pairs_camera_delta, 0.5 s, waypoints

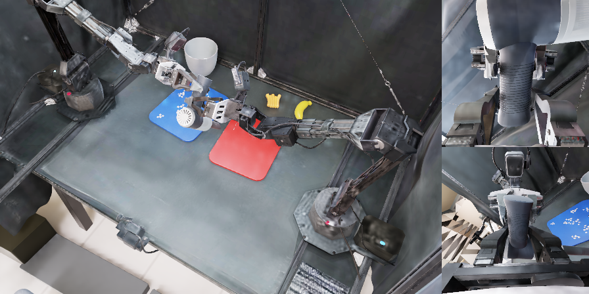R -77 -127 1101, -86 -38 34, 40 -8 91, 38. L -49 -157 1085, 87 39 -31, 36 -7 93, 41. Camera 1093, 0 -59 -81

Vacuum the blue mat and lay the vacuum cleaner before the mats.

R: position x=-1 y=-7 z=-13 rotation rx=+1.5 ry=-1.6 rz=+0.3 grip=+25 | L: position x=-1 y=-1 z=-2 rotation rx=+0.0 ry=+0.4 rz=-0.1 grip=-41
